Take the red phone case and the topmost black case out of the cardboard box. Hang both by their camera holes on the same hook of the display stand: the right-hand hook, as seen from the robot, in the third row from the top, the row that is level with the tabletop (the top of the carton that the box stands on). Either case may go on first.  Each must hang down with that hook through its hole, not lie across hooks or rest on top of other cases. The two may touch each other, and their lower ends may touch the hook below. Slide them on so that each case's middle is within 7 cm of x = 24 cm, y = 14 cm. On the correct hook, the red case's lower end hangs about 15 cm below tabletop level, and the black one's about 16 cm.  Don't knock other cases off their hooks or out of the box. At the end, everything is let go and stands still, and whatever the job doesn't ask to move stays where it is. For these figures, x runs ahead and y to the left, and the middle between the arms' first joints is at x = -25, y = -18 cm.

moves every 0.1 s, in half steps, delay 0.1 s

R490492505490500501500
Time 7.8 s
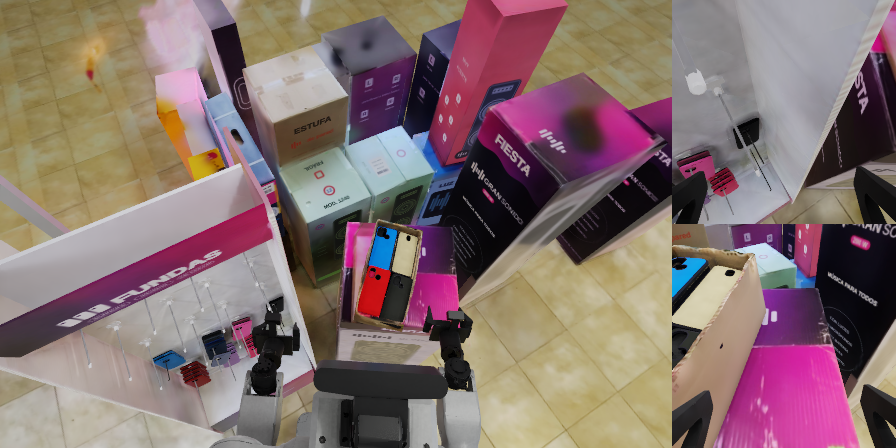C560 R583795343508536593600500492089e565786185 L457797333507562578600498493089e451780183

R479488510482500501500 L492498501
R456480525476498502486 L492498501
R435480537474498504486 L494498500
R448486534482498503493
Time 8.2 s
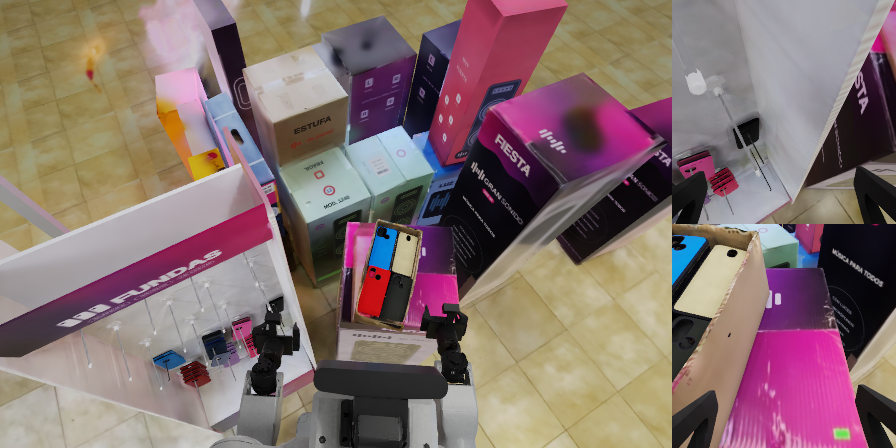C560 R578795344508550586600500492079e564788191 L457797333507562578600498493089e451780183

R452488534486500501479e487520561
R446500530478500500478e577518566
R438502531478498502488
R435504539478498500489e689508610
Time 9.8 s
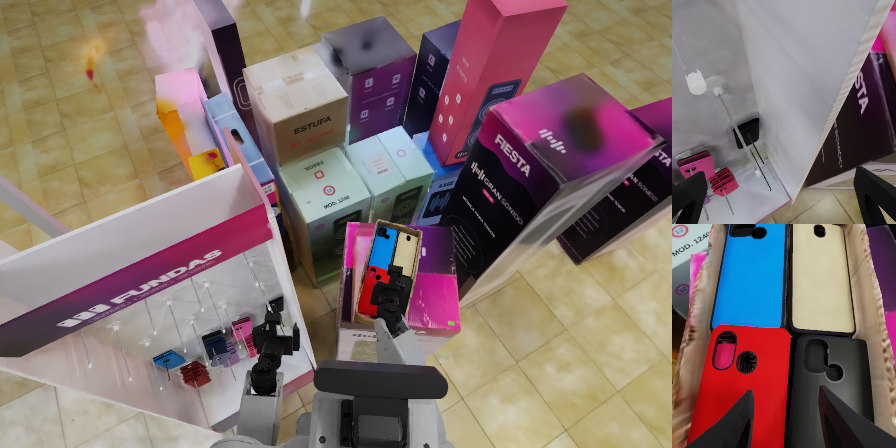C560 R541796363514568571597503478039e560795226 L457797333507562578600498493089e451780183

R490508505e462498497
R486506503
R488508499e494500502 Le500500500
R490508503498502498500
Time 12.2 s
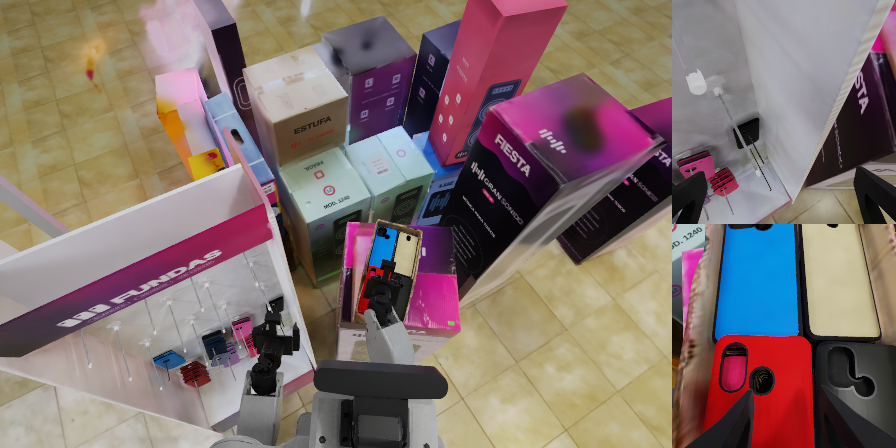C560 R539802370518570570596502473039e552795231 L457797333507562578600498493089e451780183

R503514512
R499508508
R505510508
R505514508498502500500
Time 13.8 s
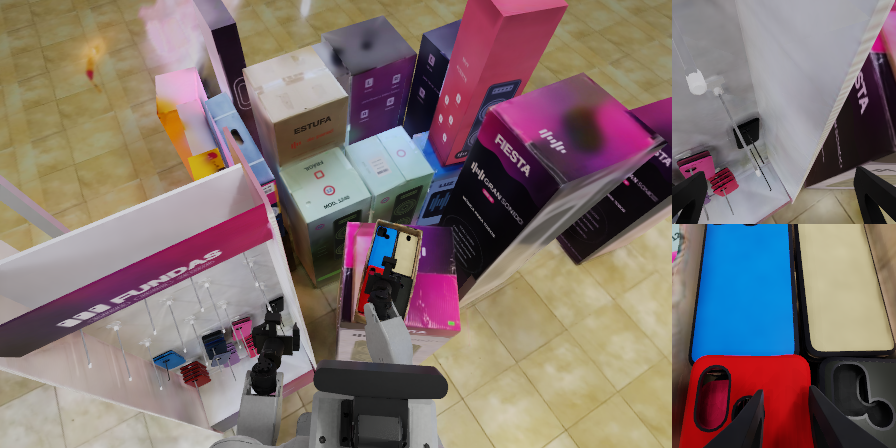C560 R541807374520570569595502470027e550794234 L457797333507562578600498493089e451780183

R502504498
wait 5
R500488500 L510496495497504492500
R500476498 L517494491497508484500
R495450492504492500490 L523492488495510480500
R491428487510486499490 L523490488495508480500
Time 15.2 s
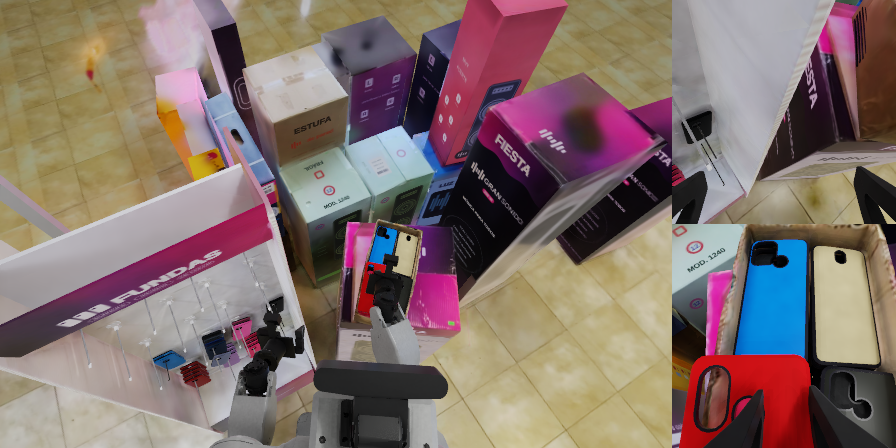C560 R537793371508566574598509481027e554795232 L465794330530562573595474483089e448780183

R479478455503486534490 L533490482494514472500
R475476456503484534490 L533490480494514472500e466494499
R479478455502486532490e549502464 L529492480492512473500e450492500
R479480457502486532490e560500465 L529494480490514475500
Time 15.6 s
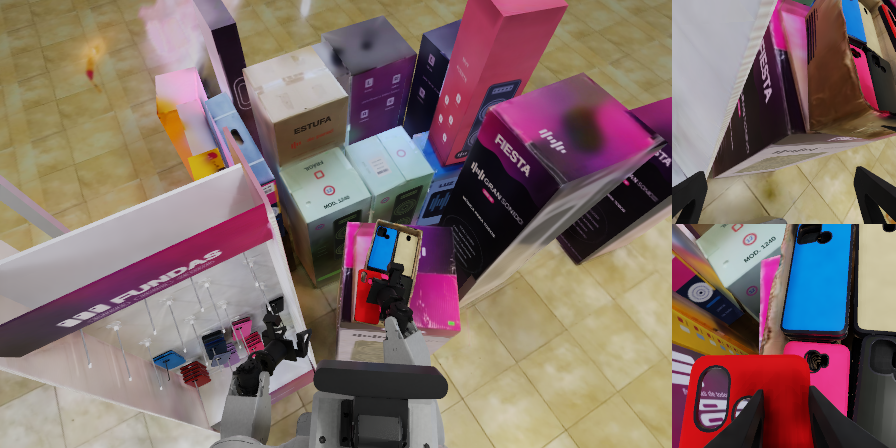C560 R531789363483565574594534492027e557795224 L472791326549556567585453476089e444779183

R481480457504486532490 L527496482490514475500
R479482455502486532490 L529494482492514475500
R474486452503486534490e561494457 L529492482494514474500
R472488454503484536490e581492462 L529494480492514475500e446488506
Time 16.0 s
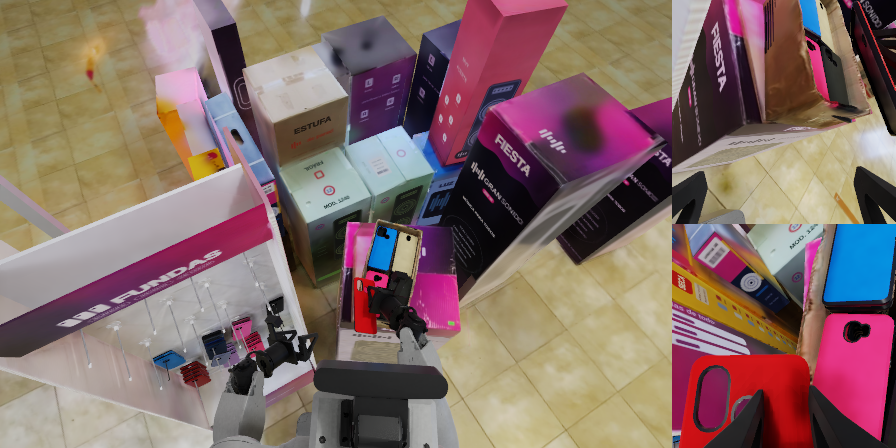C560 R526785355461557572584555502027e566795217 L479788323566548558572437471089e435778184

R481492455503484534490e592488465 L529496480490514473500e440486508
R485496457502486530490 L527496480492516475500
R483496457502486530490 L529496482492514475500
R475498456503484534490e570482469 L533492482492514473500e453490514
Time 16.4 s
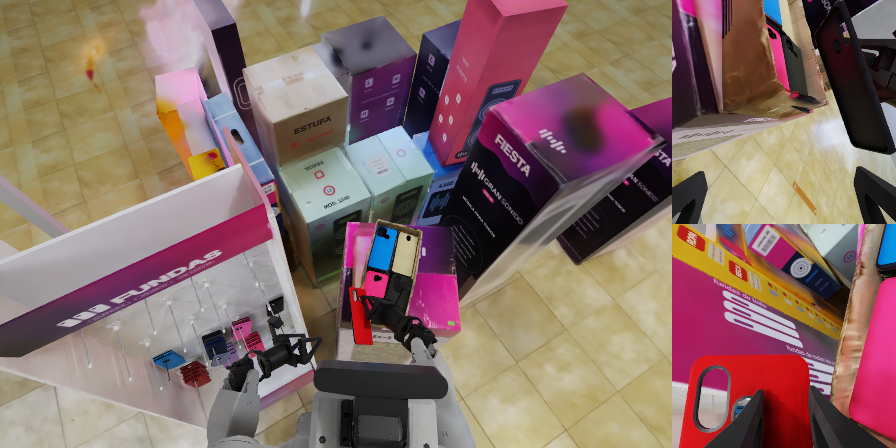C560 R520782347440543568567573512027e579793210 L484786319579536549555423469089e426776186

R477500458501484534490e580480474 L533492484492514473500e435486517
R483504457502484532490e578478476 L529492482494516472500
R481508457502486532490 L525494484492514475500
R477510456500486532490 L529492488492512475500e452492526
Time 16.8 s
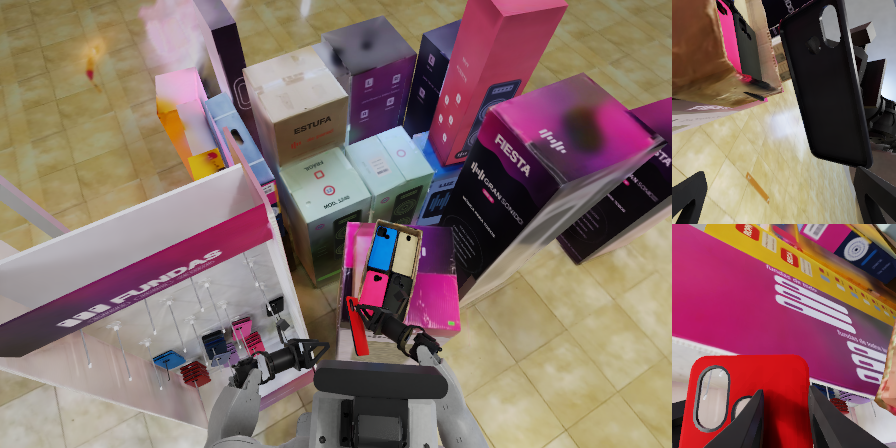C560 R516780339425524561545587521027e590789205 L491784315590521539534411469089e418774188

R470508454499484534490e530486478 L533488486494514472500e436488533
R484506473499492520490e534488493 L519496489497512484500e428482533
R492508479499492514490 L510502493497508490500
R491498481501492518490 L512496495497508486500
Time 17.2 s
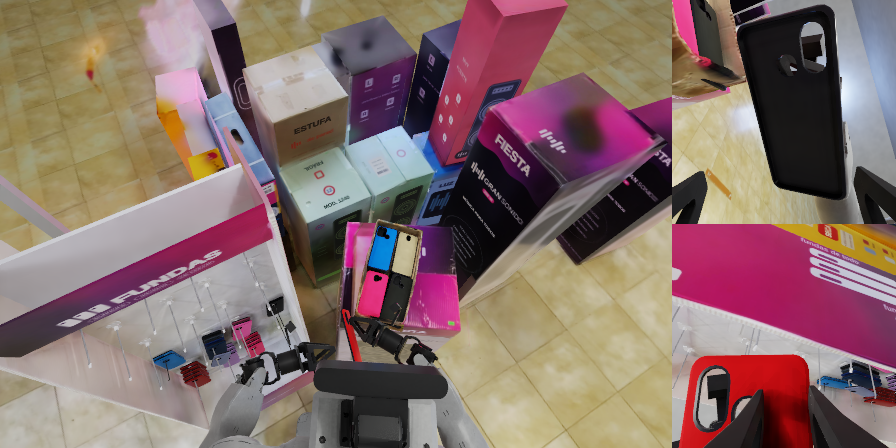C560 R510782331416509554525594523027e595787201 L496782312595508531517406471089e410773192

R486496477501492520490 L516492495497508482500e454488531
R491502483501494512490 L514498495497506488500e437480537
R491504485499496510490e516494499 L506498496498506494500e435476539
R491500487501496512490e518494503 L502500498498504496500
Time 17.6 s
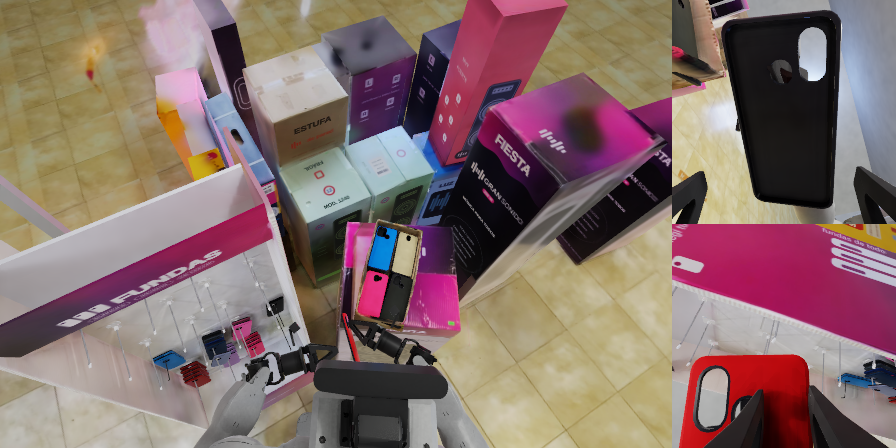C560 R508781328414499550513596526027e596786201 L500781310596498526505404473089e403771197

R493500484501494512490 L506498500499504492500
R495500488501496510490 L510496497499504490500e462486533
R495496492500498506490 L508500497e451480538
R495498492500498506490 L502500498500504500500
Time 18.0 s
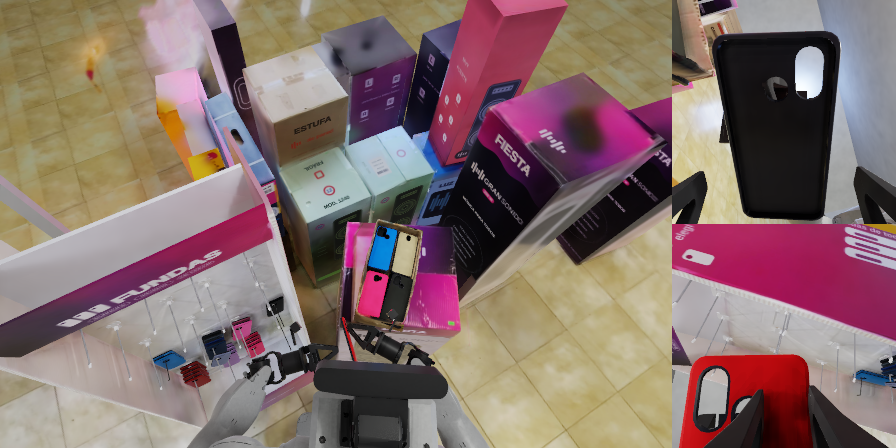C560 R507782326412492548506596526027e598786200 L501780309597492525499403474089e398769201

R495496492501496508490 L498500502500504498500
R496498494 L502498504e485496517
Le485494513
hold
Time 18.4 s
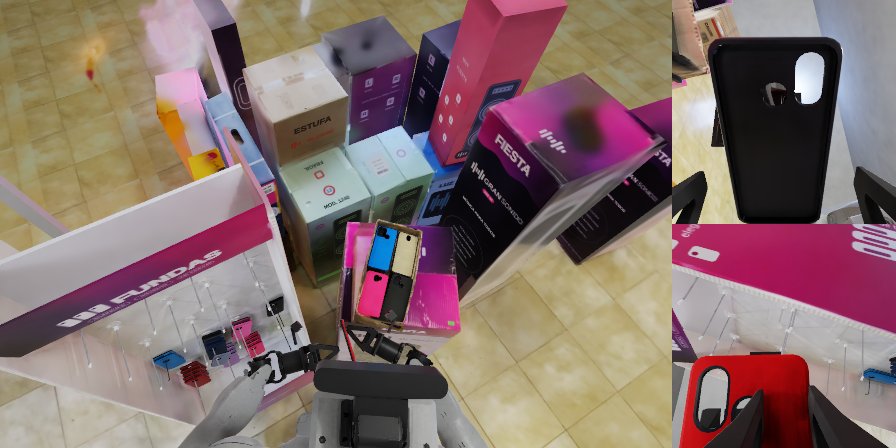C560 R506782325412489546502596526027e598786200 L501780309597491523497403475089e393767205

R500496500
R500496500
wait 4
L514498505502498502500
L525498510
L525492512504498502500
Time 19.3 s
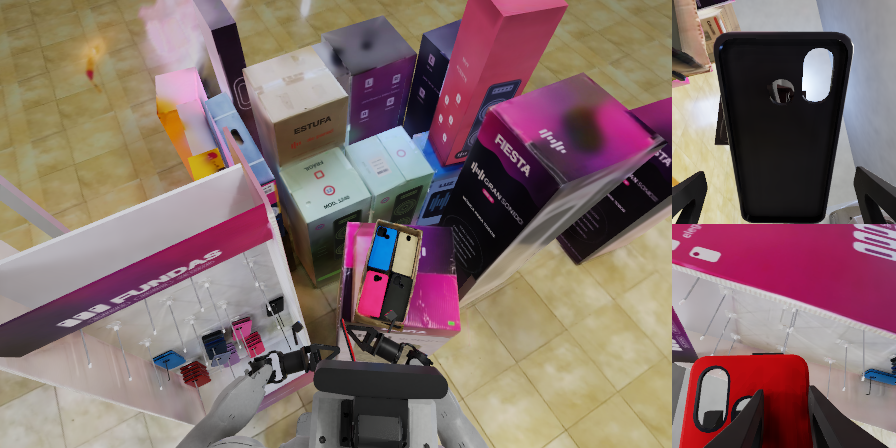C560 R506781325412489546502596526026e598786200 L502780310597492523498403475089e392767207

L525492508e500508522
L521496506e492502525
L518496505
L508496503
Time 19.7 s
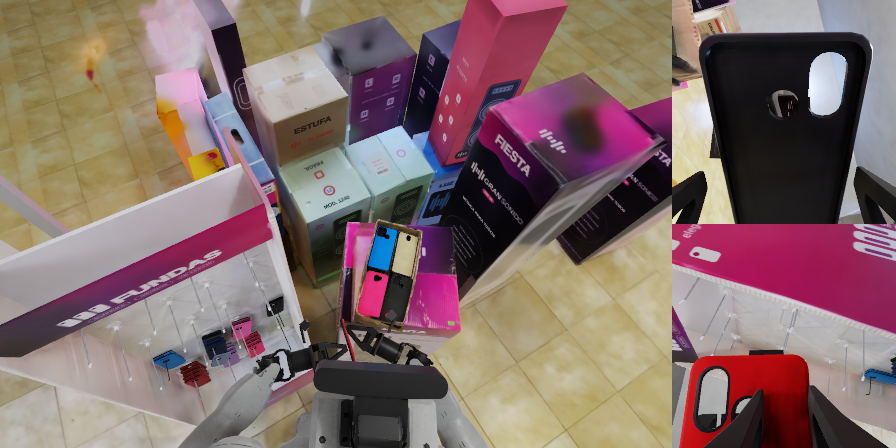C560 R506781325412489546502596526026e598786200 L507780311597493523499403474089e393769210

L510494503
L514496503
L516496505e501506514
L514494503e497504516
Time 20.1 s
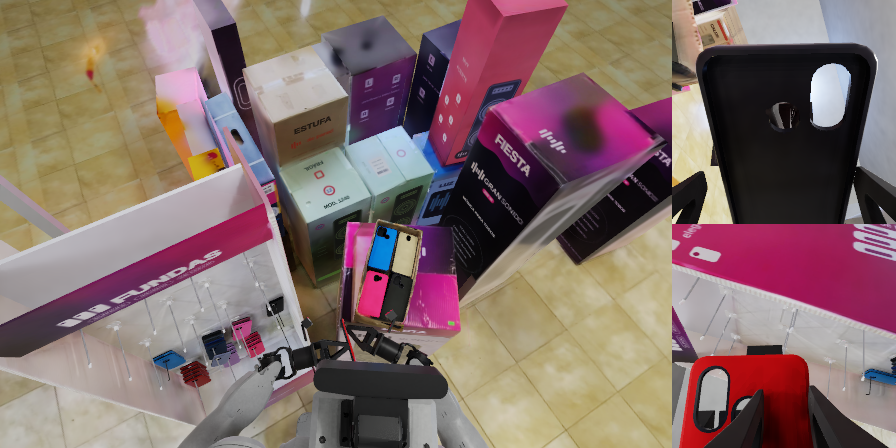C560 R506781325412489546502596526026e598786200 L508780312597494524500404473089e394770211

L506496502500500498495
L500498500500500500495
L500498500500500500490
L500498500500500500490
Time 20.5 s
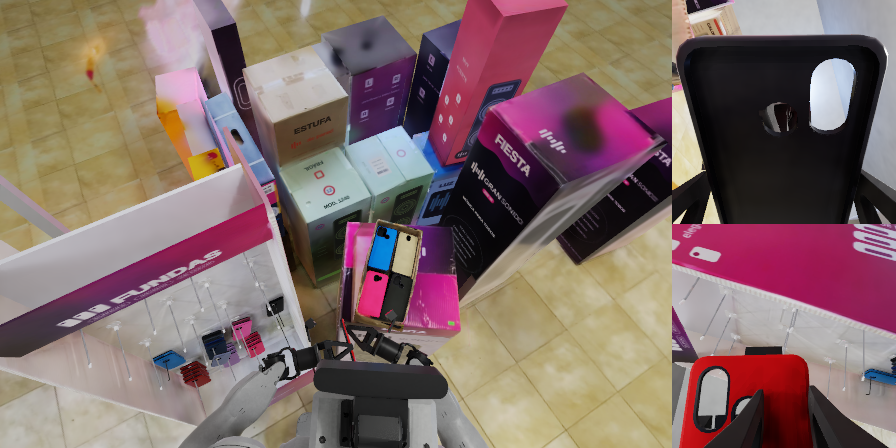C560 R506781325412489546502596526026e598786200 L511780312597492523499404474083e394771212

L500498500500500500490
L500498500500500500490
L500498500500500500490
L500500500500500500495
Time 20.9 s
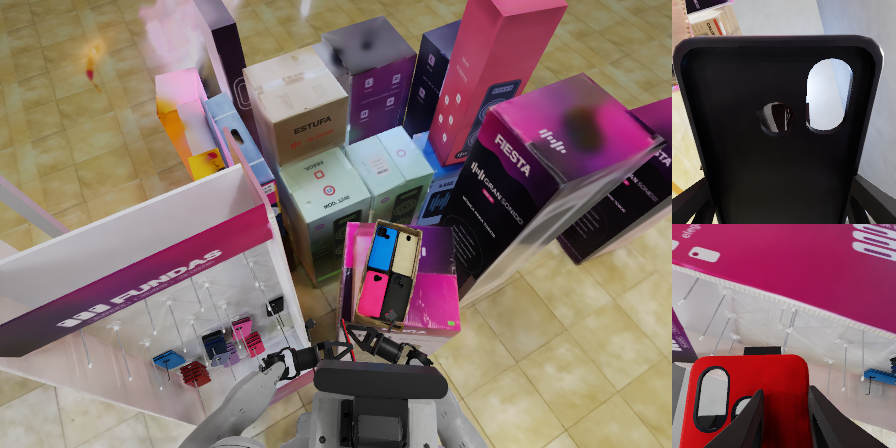C560 R506782325412489546502596526026e598786200 L511780312597492523499404474073e394771212

L500500500500500500495
L500500500500500500495
L500500500500500500505
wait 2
R500500498500500500514
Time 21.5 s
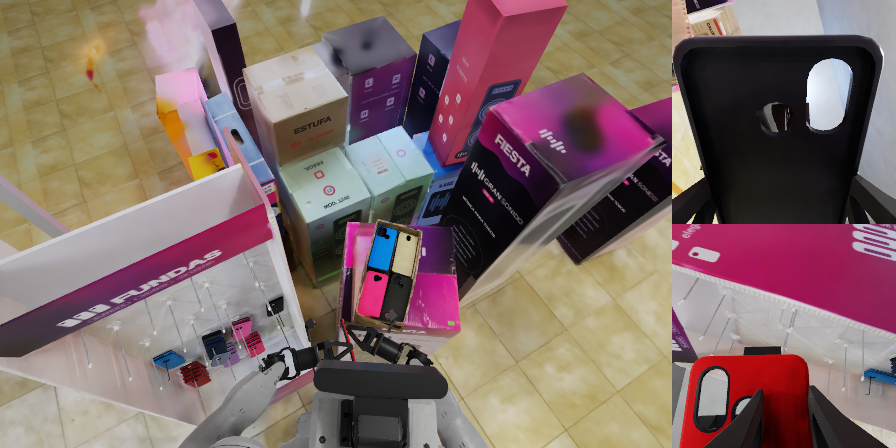C560 R506782325412489546502596526026e598786200 L511780312597492523499404474073e394771212

R500500498500500500512
R500502500500500498509
hold
hold
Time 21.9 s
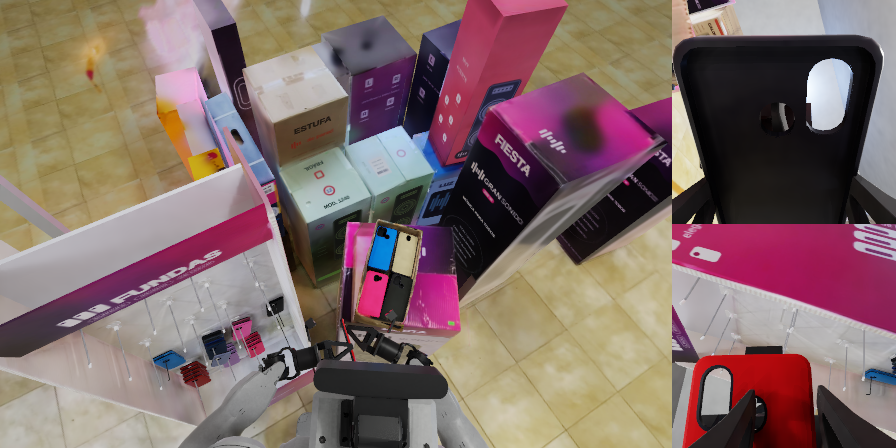C560 R506782325412489546502596526037e599785200 L511780312597493524499404474073e394770212

hold
R508500499 L498500498
R516500501 L496500498
R538500499 L484514501502492506500
R556500502 L474528506505484512500
R547504509497506490500 L464546505505476520500
R525510514497510480500 L460554501506470522500
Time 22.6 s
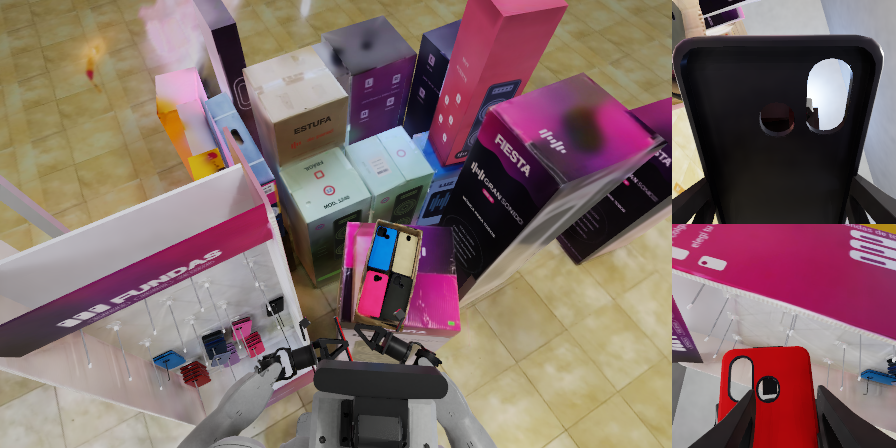C560 R512781326412489546502596527037e602784200 L507781314595495529504404471073e393769211

R516502521496512474500e516494503 L458554499508468521500
R518500527496516468500e515496507 L458554499508468521500
R524500530495518464494 L460554503508470521500
R522496532497516466494 L460552503507468519500
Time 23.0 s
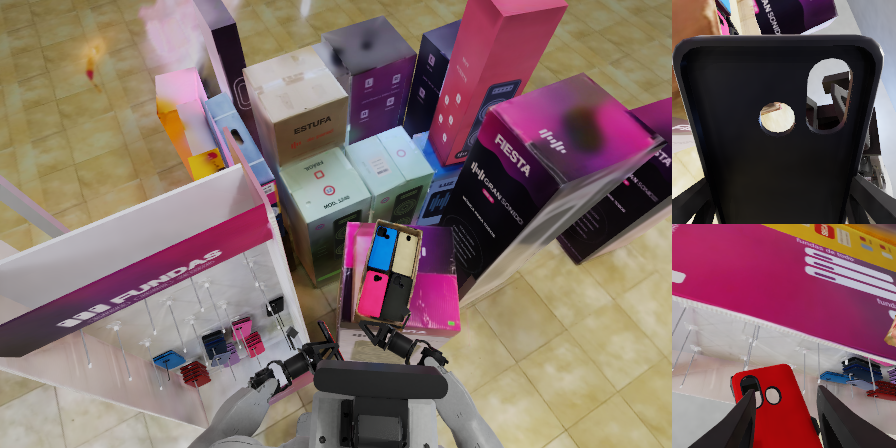C560 R518784330417511555526595520036e605783200 L498793316585509552529410468073e393765200

R525496534497516466494 L458552505508468521500
R525498536497518466500 L456554505506468522500
R523494536497518466500 L456556505506468522500
R521494537497518466500 L454554507508466521500
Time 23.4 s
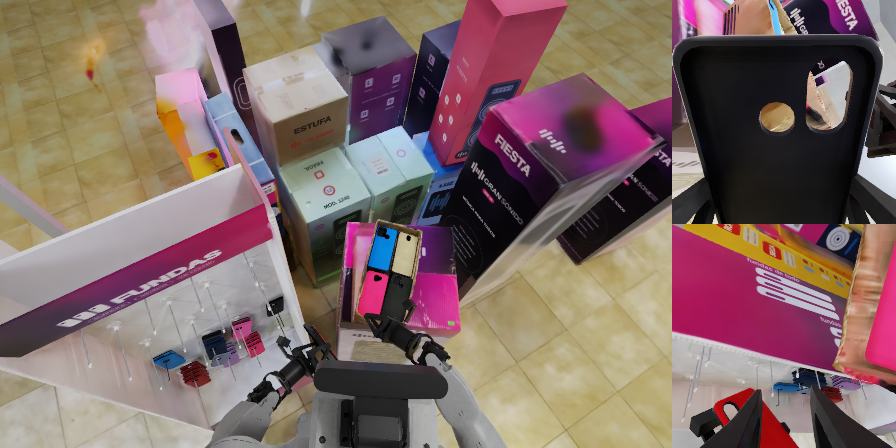C560 R523786336430534563551585512029e605784204 L489803319570517570549418471073e398764191

R521494537497516466495 L456554505507466519500
R516496533498516468495 L458554503507468519500
R518498533497516466495 L458554505508468521500
R516500531495516466500 L458554507508468521500
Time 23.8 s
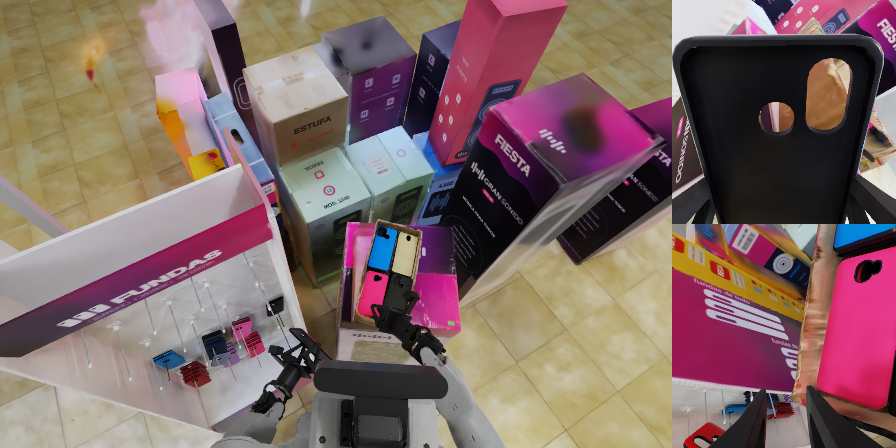C560 R529787343450552569572569501023e601787211 L479813322548521585567429480073e406765184

R514500531495516466500 L456552507508468521500
R514500531497516466500 L456552507508466521500
R519508537497516466500 L460552507509468519500
R525514542495516466500e435520539 L462552507509468519500e554526498
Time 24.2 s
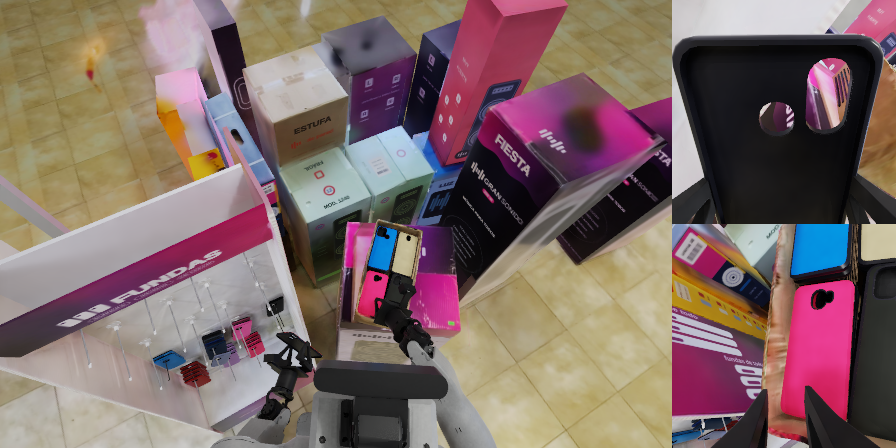C560 R533788348473564572587549490022e594791219 L469823324523522595581442493073e416768180

R532526550495518466500e373528516 L461550511510468521500e555528506
R526532550496518468500 L459548513510468521500
R526550546491520465500e326518503 L461548513509468519500
R531560546489522459500e338510510 L461548513509466519500
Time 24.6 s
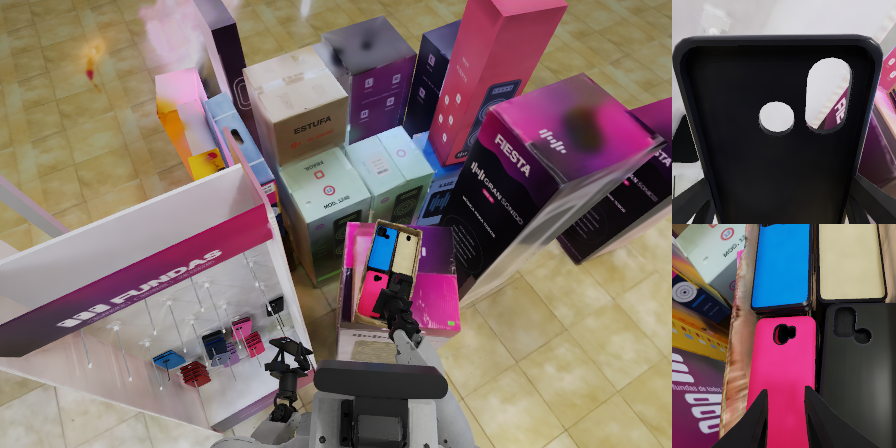C560 R538792356494568573594529480022e578794224 L461833325499517599589455509073e427773181

R529558544489522461500e363504516 L463542517510466521500
R521554539489520465500e389500522 L469538518510468521500
R508536523493512481500e423498514 L489522513507482512500
R497514512498504494500 L493516517502490504500
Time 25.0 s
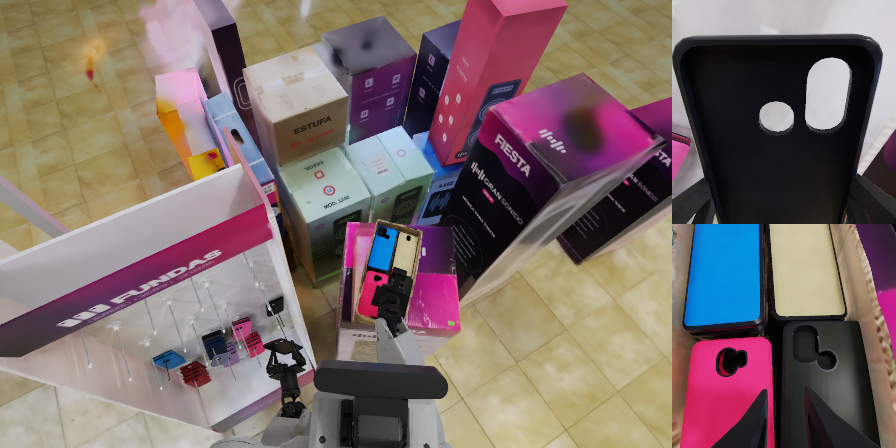C560 R544801363519571568595506468022e559795225 L453842327476509597591468526073e441780185

R504500504 L487514519502494504500
R510504503500502496500e474496496 L483516519502494504500
R508504501e472496496 L489512519502494504500e529514518
R502504500498504498500 L495508514e533510512
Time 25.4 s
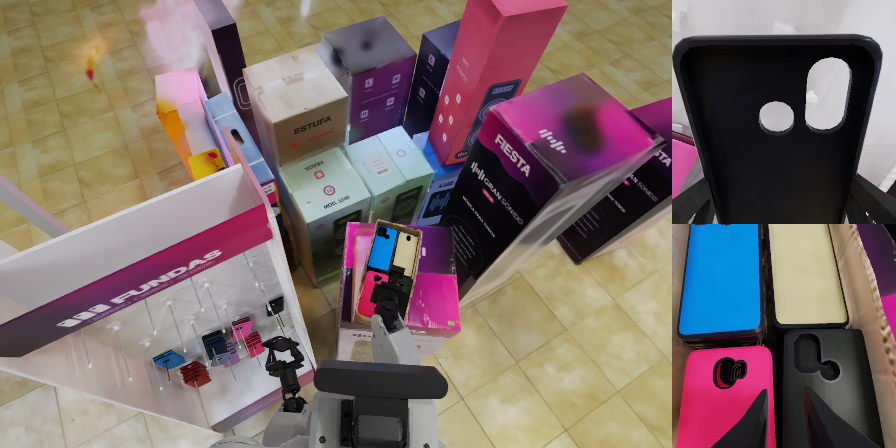C560 R545801365522570568594503467022e554795226 L450845330471508595591470530073e444782189

R494508496 L499508510502496502500
R498508498 L501504508
R500504498 L499504508
R500504498 L499504510502498502500
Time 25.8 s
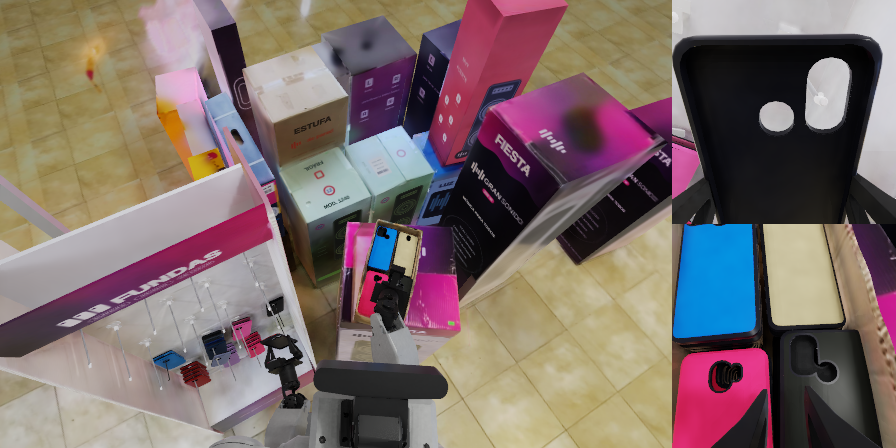C560 R545802365522570568594503466022e552795226 L449846332469506595590471532073e448784191

L497506512e525508512
L501504510e527506508
L502502504
L504500502
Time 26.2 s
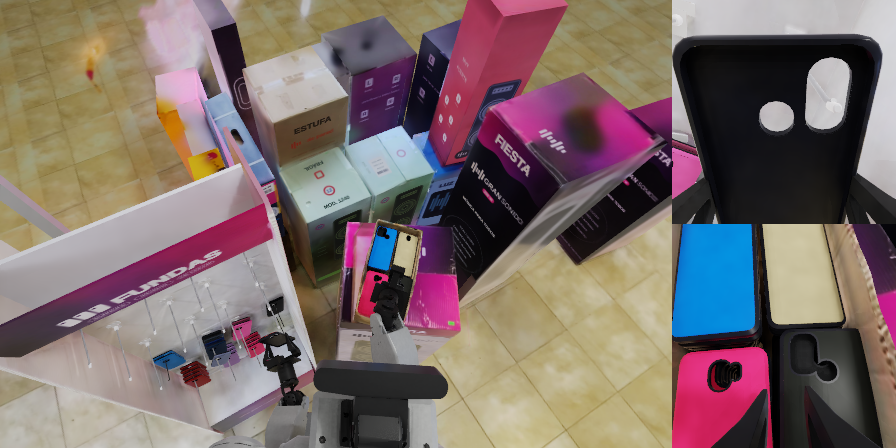C560 R545802365523570567594503466022e552795226 L447847334467505594590471533073e451785192

L504500500
L504500500
hold
hold
L509506507500498500500
